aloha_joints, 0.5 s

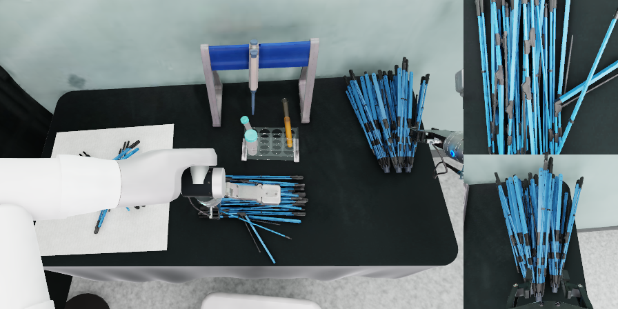R joints 40 69 -41 -98 101 46 -35, 531 -396 182, 64 -2 -77, -5 -100 -2, 40. L joints -102 26 131 -99 -64 49 -17, 387 108 55, 12 1 -99, -99 0 -12, 37. Camera 152 -11 876, 42 10 -90, 3 -100 -9
[-1.783, 0.453, 2.293, -1.735, -1.125, 0.853, -0.296, 0.54, 0.696, 1.207, -0.723, -1.705, 1.757, 0.797, -0.607, 0.57]

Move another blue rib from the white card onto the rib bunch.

[-1.780, 0.455, 2.293, -1.738, -1.124, 0.852, -0.285, 0.66, 0.696, 1.207, -0.723, -1.705, 1.757, 0.797, -0.607, 0.57]
